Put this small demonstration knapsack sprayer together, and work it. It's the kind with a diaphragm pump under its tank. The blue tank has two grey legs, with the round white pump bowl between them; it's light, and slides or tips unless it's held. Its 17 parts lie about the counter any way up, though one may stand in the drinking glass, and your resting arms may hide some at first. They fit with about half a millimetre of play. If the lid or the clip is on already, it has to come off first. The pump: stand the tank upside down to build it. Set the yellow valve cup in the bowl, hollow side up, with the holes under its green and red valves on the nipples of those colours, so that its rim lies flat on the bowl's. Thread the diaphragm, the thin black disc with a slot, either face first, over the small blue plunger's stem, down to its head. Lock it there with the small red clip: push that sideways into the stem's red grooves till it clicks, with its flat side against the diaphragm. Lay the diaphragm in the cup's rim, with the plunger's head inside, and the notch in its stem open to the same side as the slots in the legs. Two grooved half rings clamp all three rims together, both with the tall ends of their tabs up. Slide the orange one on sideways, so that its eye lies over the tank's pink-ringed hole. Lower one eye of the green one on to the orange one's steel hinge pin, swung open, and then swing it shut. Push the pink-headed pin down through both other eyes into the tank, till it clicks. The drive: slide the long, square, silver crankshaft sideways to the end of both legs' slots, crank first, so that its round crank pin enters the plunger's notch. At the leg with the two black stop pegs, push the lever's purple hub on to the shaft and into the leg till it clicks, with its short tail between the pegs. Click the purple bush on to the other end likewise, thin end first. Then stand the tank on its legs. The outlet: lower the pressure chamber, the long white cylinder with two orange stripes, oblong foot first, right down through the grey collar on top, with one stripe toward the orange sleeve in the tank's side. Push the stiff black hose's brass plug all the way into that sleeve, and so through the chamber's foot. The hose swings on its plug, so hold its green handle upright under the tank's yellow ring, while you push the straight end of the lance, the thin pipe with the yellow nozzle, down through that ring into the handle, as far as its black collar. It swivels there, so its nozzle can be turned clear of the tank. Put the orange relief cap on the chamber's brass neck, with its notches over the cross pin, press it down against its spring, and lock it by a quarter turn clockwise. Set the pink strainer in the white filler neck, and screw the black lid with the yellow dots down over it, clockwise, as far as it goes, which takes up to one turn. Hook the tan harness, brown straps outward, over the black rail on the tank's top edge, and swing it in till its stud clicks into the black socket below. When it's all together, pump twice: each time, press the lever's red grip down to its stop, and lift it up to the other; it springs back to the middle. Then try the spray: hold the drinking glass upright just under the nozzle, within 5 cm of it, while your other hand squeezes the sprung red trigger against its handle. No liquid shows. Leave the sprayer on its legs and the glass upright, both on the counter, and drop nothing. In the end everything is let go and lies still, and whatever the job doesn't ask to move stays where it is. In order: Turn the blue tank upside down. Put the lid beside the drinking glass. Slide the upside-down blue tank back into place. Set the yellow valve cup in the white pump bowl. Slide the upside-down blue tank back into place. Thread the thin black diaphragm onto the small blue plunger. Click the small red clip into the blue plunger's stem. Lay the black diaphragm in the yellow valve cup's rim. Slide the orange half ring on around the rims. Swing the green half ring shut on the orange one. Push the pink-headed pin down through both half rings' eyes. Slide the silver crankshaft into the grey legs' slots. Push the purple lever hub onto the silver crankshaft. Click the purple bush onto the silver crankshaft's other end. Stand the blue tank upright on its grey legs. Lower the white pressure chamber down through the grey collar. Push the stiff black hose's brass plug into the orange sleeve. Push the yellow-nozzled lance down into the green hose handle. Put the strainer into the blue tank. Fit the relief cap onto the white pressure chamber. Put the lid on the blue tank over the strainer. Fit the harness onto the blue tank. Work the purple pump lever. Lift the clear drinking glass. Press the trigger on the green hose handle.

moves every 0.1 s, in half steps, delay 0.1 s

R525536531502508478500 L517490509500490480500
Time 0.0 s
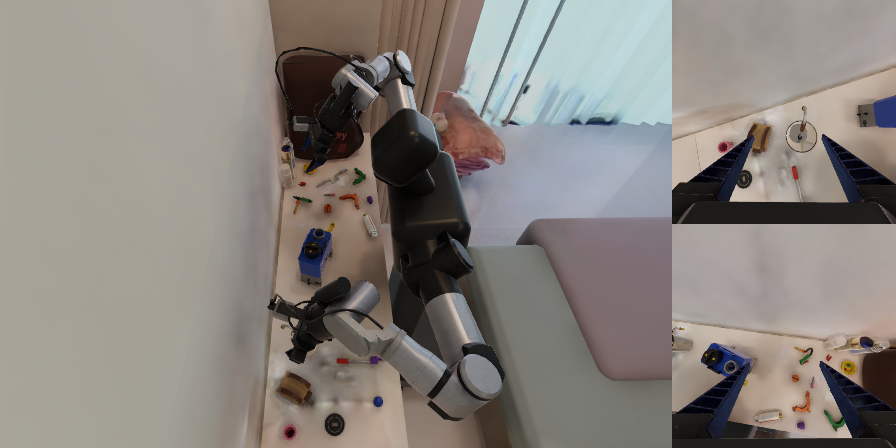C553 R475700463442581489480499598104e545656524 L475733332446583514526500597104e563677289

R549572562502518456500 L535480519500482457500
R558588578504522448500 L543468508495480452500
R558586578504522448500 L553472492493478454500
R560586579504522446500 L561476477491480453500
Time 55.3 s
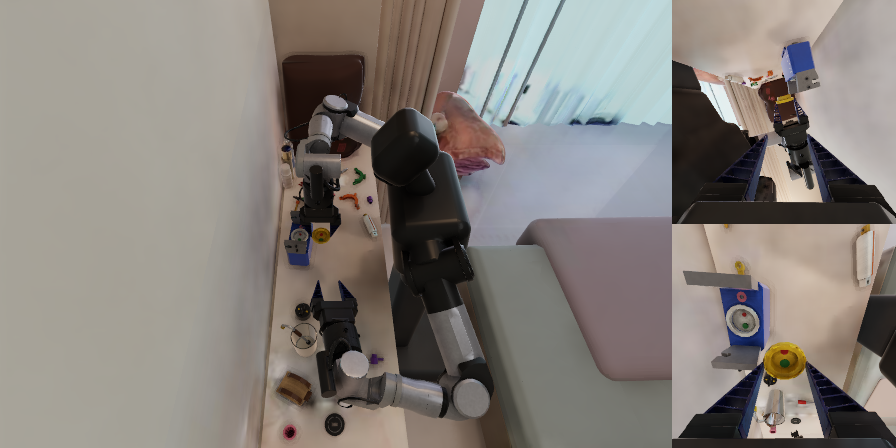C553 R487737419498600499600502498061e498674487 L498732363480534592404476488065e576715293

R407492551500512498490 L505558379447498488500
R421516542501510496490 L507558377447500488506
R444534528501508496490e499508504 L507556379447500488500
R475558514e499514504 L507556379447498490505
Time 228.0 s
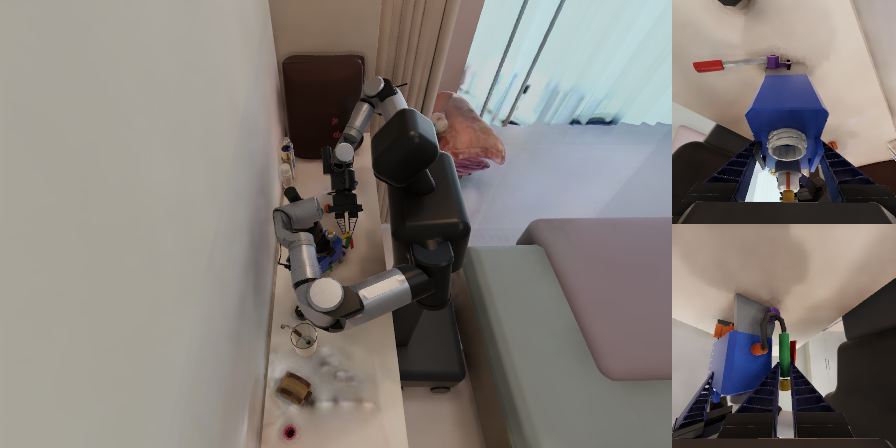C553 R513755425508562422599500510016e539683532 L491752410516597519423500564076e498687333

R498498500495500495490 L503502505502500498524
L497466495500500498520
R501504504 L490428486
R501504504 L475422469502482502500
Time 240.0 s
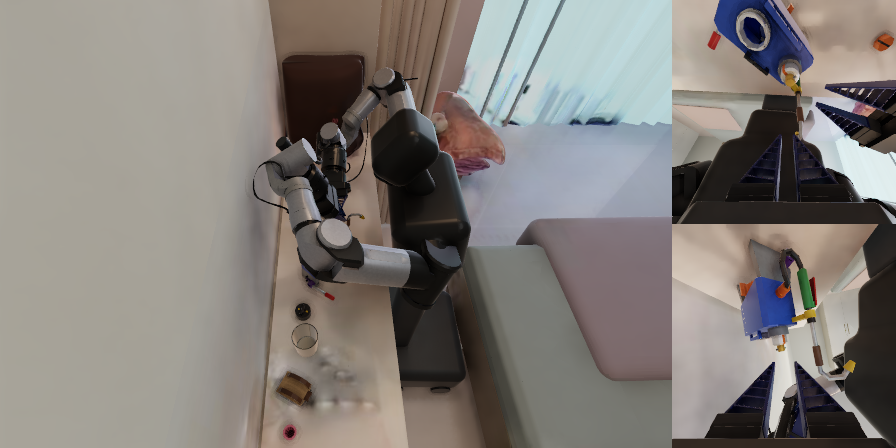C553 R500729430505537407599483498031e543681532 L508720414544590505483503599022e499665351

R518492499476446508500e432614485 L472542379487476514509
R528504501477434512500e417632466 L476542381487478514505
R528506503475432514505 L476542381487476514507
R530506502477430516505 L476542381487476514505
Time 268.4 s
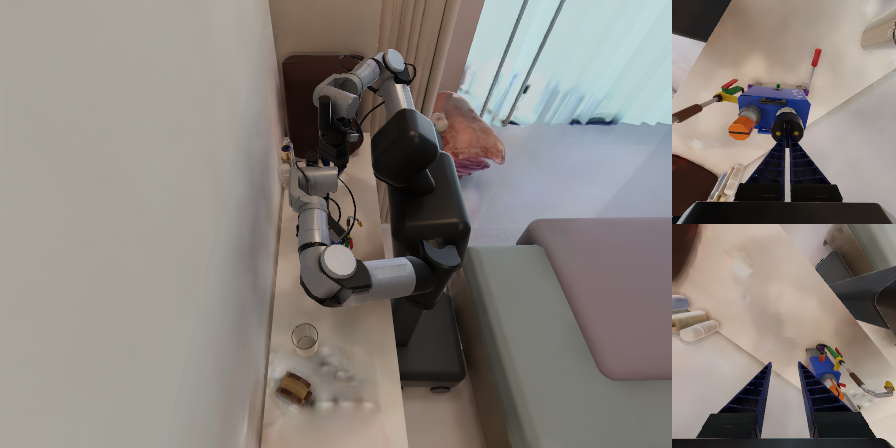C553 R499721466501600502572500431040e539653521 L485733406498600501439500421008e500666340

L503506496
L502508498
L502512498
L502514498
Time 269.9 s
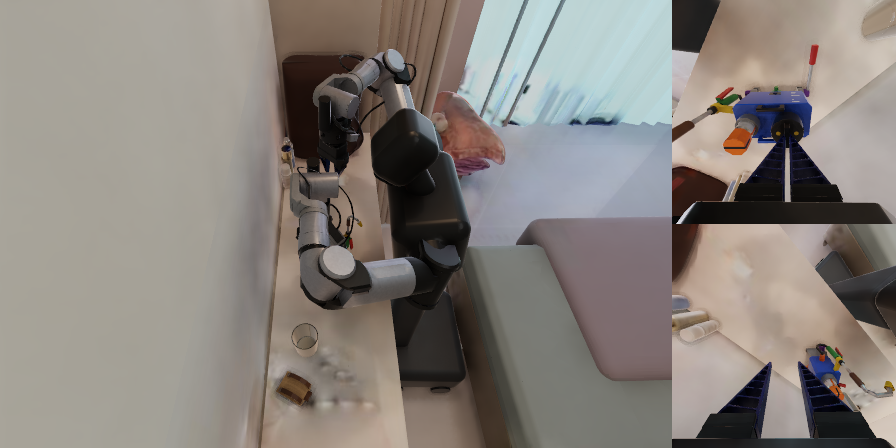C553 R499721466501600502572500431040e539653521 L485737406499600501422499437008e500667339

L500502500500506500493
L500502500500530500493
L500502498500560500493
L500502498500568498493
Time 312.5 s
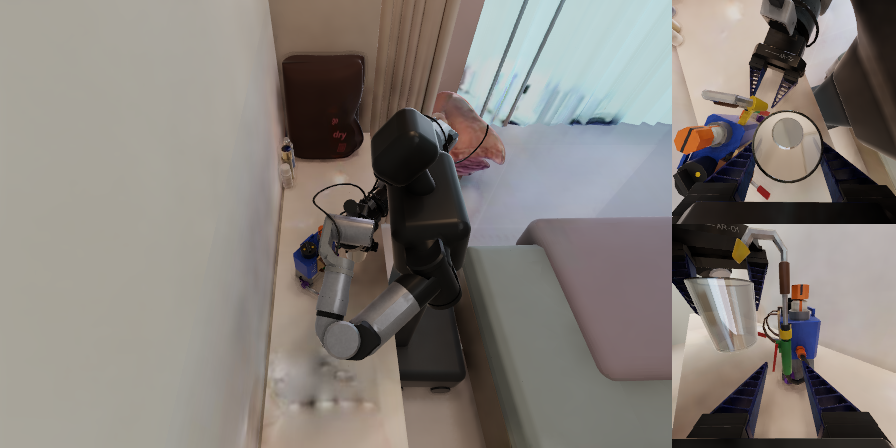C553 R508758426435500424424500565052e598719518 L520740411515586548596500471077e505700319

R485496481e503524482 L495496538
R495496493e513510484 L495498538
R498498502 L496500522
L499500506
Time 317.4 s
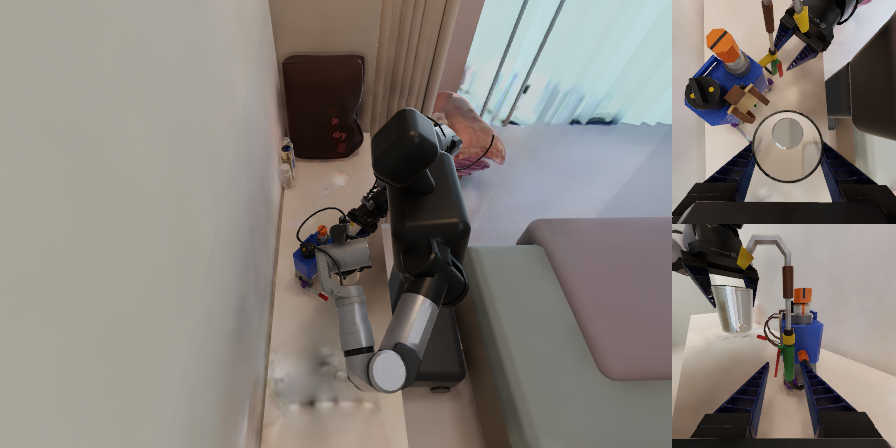C553 R511756428436499423423500564047e603719515 L509739383501588548600494507077e532692295

R520504524 L426516398502456511490
R506504509 L425536404499452506490
Re511502488 L425558414500448502490
Re512504488 L423572424502444500490
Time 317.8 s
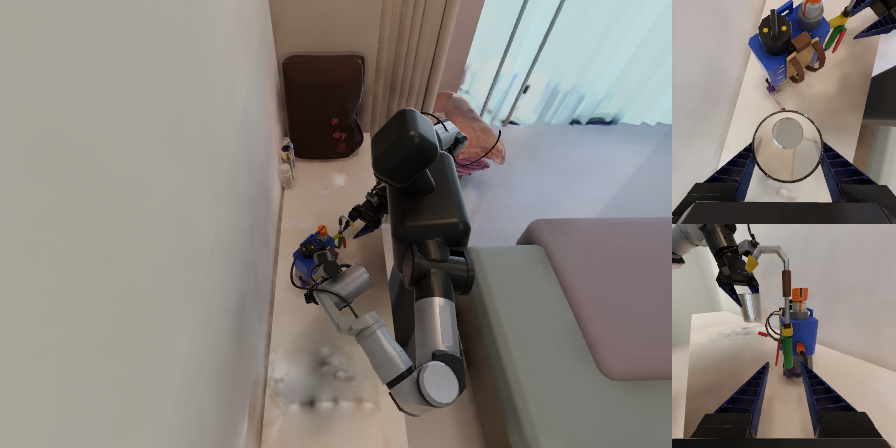C553 R513757431436500423423500564047e606715514 L492745363479587545591501540077e550690288

L428580431502446498490
L433580434501450496490
L463572460501470496490
L486564487500490498490
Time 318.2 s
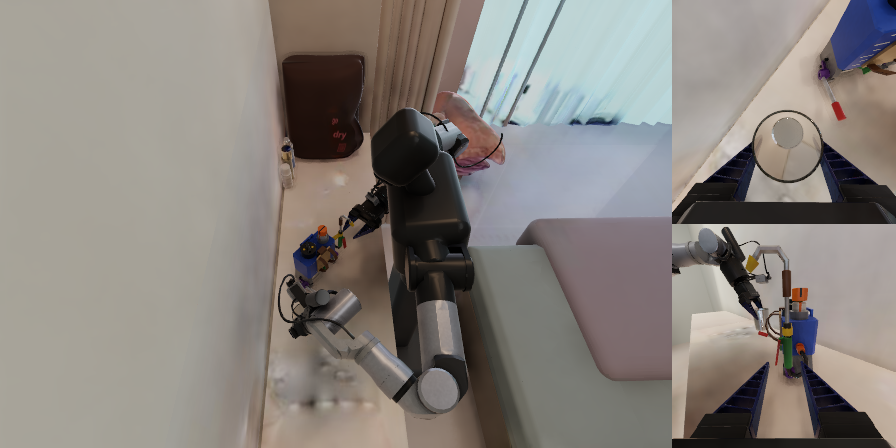C553 R513757431436500423423500564047e607715513 L479761351466587536573501568077e553696288

L500542500
L502522502
L500510502
L500510502
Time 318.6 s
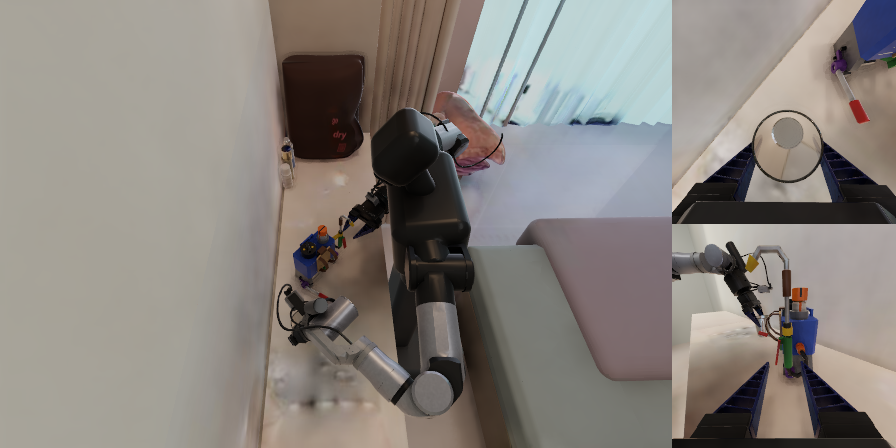C553 R513757431436500423423500564047e607715513 L479767351467587536573500569077e553699288

L498506500
hold
hold
hold
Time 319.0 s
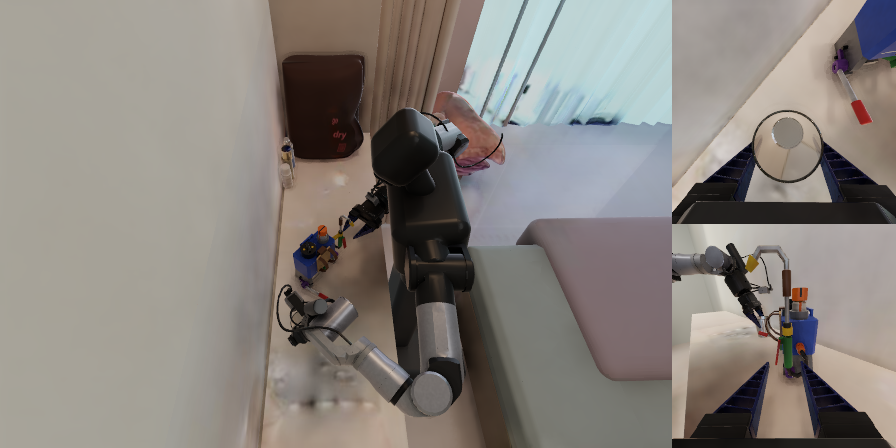C553 R513757431436500423423500564047e607715513 L479767351466587536573500569077e553700288

L502502500500500500528
L502502500500500500528
L502500500500500500524
L502500500500500500506
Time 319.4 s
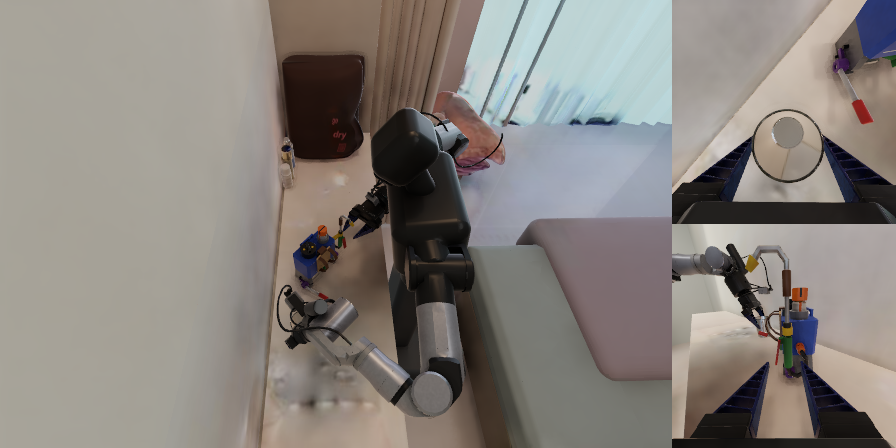C553 R513757431436500423423500564047e607715513 L479768351466587536573500569103e553700288

hold
hold
hold
L507482495
L514466489
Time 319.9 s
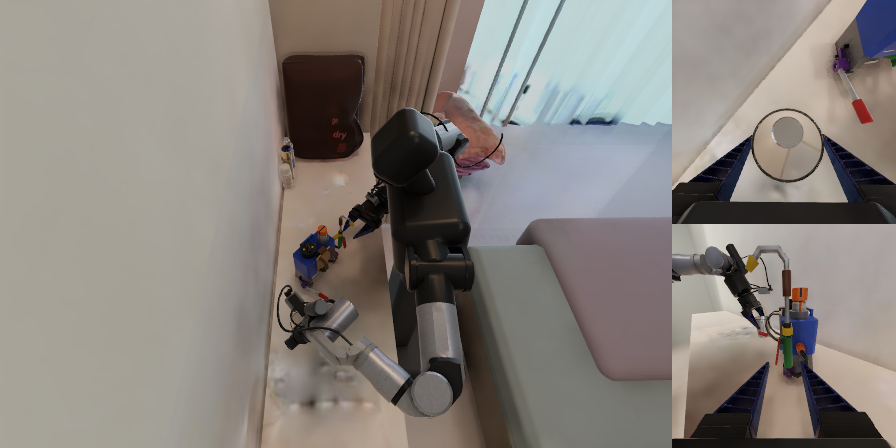C553 R513757431436500423423500564047e607715513 L479767350466587536572500569103e555699288

L518452481
L521448477
L521442474
L523438474
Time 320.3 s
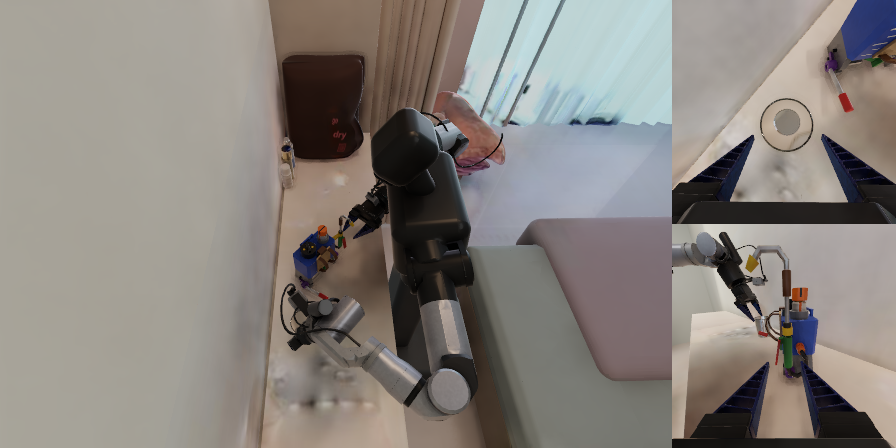C553 R513757431436500423423500564047e607715513 L483756346466587536573500569103e560694287

L513462484
L503488494
hold
hold
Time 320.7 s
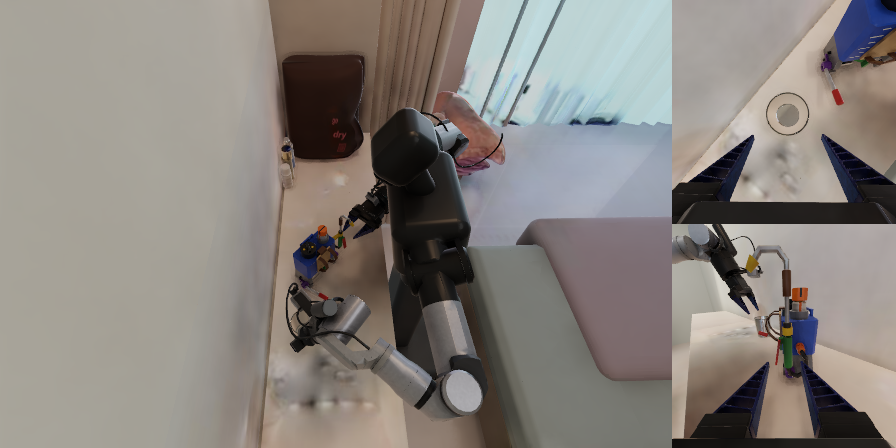C553 R513757431436500423423500564047e607715513 L485751344466587536572500569103e563695287

hold
hold
hold
hold
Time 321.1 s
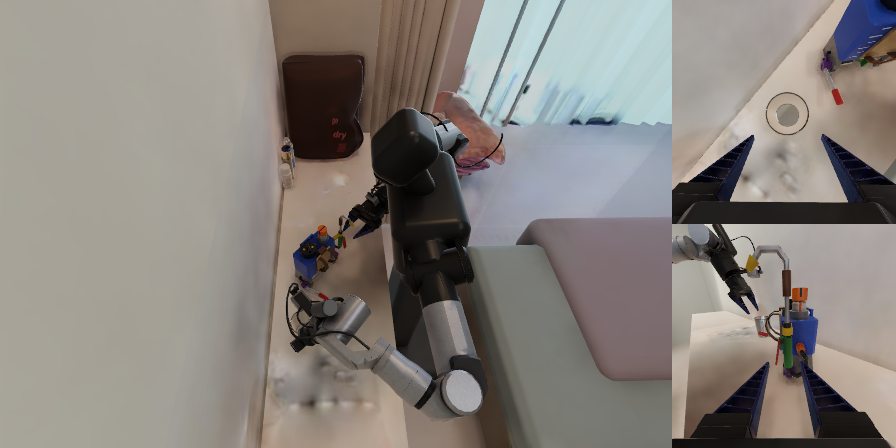C553 R513757431436500423423500564047e607715513 L485751344466587536573500569103e563695287

hold
hold
hold
hold
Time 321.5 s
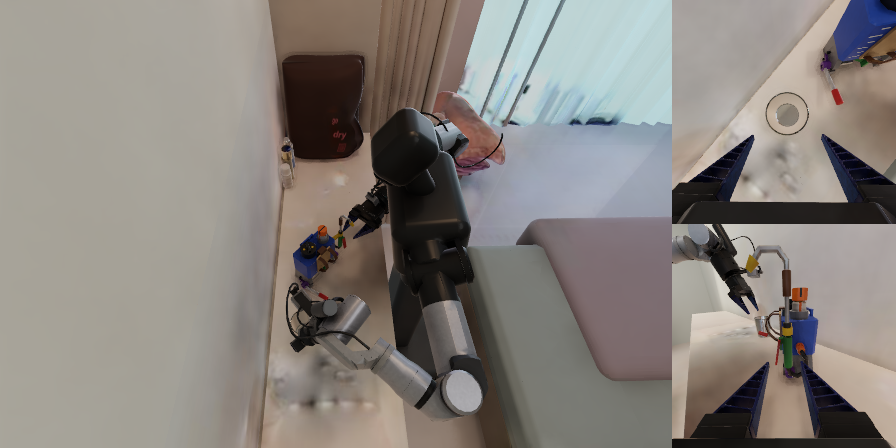C553 R513757431436500423423500564047e607715513 L485751344466587536573500569103e563695287

hold
hold
hold
hold
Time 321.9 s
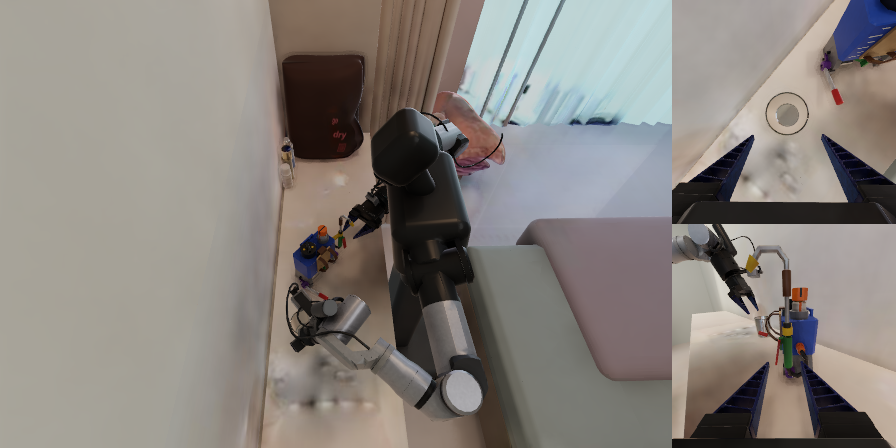C553 R513757431436500423423500564047e607715513 L485751344466587536573500569103e563695287

done
